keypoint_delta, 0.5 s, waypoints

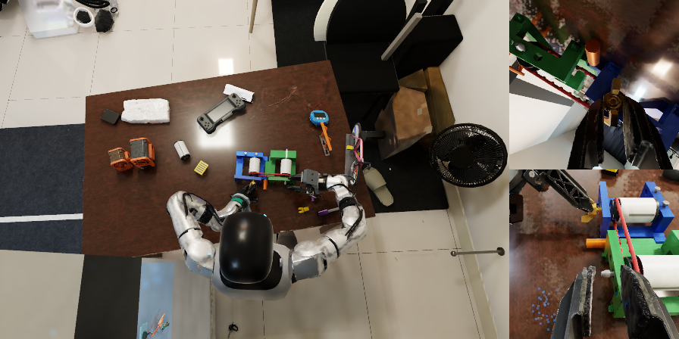R 122 998 275, -92 38 14, 15 1 99, 22. L -23 1032 270, 39 58 72, -86 50 7, 19. Camera 1078, -1 95 31, 100 1 0

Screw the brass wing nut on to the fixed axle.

R500500501499499494501500503 L500500510516491499484509501
